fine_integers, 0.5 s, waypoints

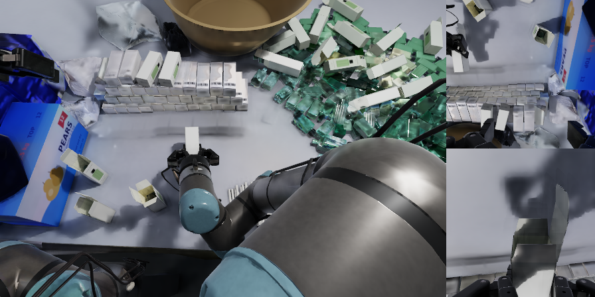R 392 109 69, 75 19 -64, -13 98 14, 40. L 374 352 402, 44 -1 -90, 2 100 0, 88. Camera 70 -6 756, 43 3 -90, 3 -100 -2
39221,10904,6909,-718,22702,2304,4041,37406,35201,40190,308,26830,-96,8758

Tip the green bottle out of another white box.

39007,8843,7069,-2318,20598,1358,3987,37406,35205,40193,308,26829,-94,8760
